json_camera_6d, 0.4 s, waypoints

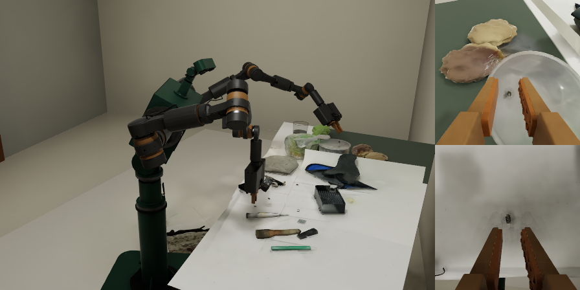R 144 212 1705, 0 94 35, -35 33 -88, 14. L 624 -75 2226, 50 83 -25, -73 25 -64, 16. Base. Head -14 62. Camera 820, 0 -94 -34
{"right": {"position": [0.144, 0.212, 1.705], "rotation": [0.938, 0.124, -0.323, -0.346, 0.331, -0.878], "gripper": 0.014}, "left": {"position": [0.624, -0.075, 2.226], "rotation": [0.471, -0.503, -0.724, -0.726, 0.246, -0.643], "gripper": 0.016}, "base": [0.000, 0.000, 0.000], "head": [-0.245, 1.082]}

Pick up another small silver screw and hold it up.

{"right": {"position": [0.145, 0.217, 1.704], "rotation": [0.971, 0.086, -0.221, -0.237, 0.337, -0.911], "gripper": 0.014}, "left": {"position": [0.624, -0.074, 2.226], "rotation": [0.471, -0.503, -0.724, -0.726, 0.246, -0.643], "gripper": 0.015}, "base": [0.000, 0.000, 0.001], "head": [-0.245, 1.082]}
